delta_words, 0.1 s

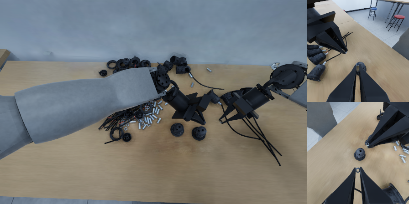R 245 479 150, -60 71 -37, -51 1 86, 12. L 164 471 143, 74 49 -46, -53 0 -85, 7. Base. Head 0 62. Camera 573, -1 91 42, 100 1 0

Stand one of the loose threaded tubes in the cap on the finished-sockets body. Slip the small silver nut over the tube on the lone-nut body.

R right 0 close 12 L left 2 down 4 tipaway 1 tipleft 2 close 7 E500500
